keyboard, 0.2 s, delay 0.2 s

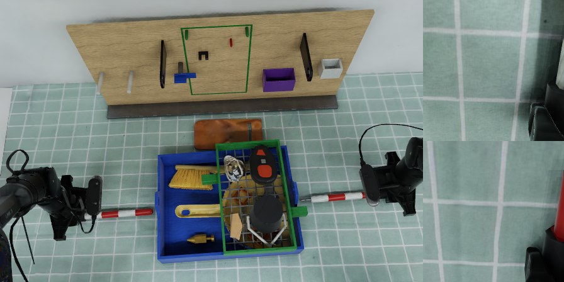R 389 844 275, 9 100 0, -7 1 100, 27. L -359 840 226, -6 100 -1, 6 -1 -100, 26. Camera 858, -4 89 45, 100 4 0

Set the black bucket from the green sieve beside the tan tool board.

R> z20 L> w1 z20
